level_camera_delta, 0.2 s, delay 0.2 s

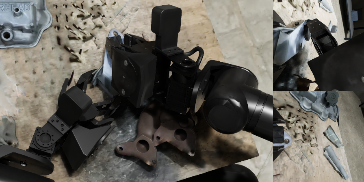R 60 796 286, -49 63 60, 87 35 35, 40. L 37 825 199, 59 39 70, 76 1 -65, 66. Camera 851, 12 97 22, 99 -12 0

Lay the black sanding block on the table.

R500500501499501500460 L500500500500500500459
